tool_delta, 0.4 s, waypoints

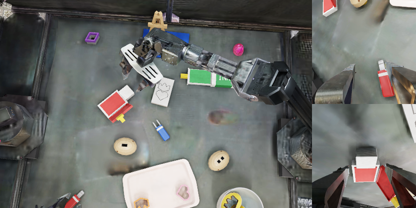R -64 958 321, -28 93 -26, 67 0 -74, 51. L -224 928 -45, 32 64 70, 53 49 -69, 42. Camera 1015, 1 97 25, 100 -1 0

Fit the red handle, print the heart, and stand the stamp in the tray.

R500500500500500500501 L454501460481525456501
